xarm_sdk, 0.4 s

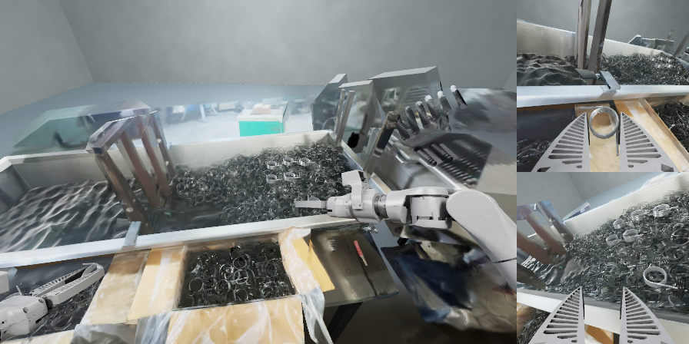R 560 -144 267, 59 56 -58, 37 -83 -43, 65. L 342 470 230, 82 -29 -49, -18 -95 26, 52. Base. Camera 54 26 776, 81 -1 -59, -1 -100 0
right.set_servo_cartesian([560.0, -143.7, 266.7, -143.5, -44.1, -3.1])
right.set_gripper_position(460)
left.set_servo_cartesian([342.3, 469.6, 230.1, 152.3, -56.5, 13.2])
left.set_gripper_position(370)
base.move(0.0, 0.0, 0.0)

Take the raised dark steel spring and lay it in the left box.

right.set_servo_cartesian([616.0, -196.9, 243.6, -175.4, -44.2, 22.3])
right.set_gripper_position(467)
left.set_servo_cartesian([332.9, 556.4, 173.1, 175.4, -46.5, 2.8])
left.set_gripper_position(86)
